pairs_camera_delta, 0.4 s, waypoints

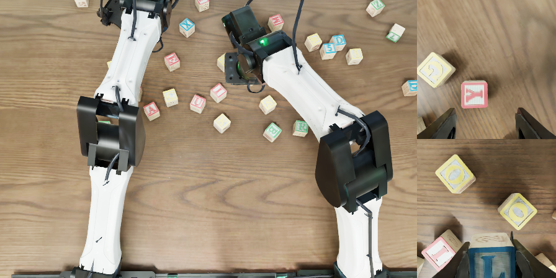R 83 -157 919, -5 -3 100, 100 -3 5, 30. L -174 -230 925, -38 1 93, 48 -85 20, 45. Camera 900, 3 -32 -95

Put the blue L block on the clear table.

R: position x=-38 y=+34 z=-37 rotation rx=+3.4 ry=-1.9 rz=+2.5 grip=-15 | L: position x=-9 y=+6 z=+22 rotation rx=-2.0 ry=-0.4 rz=+0.3 grip=+1
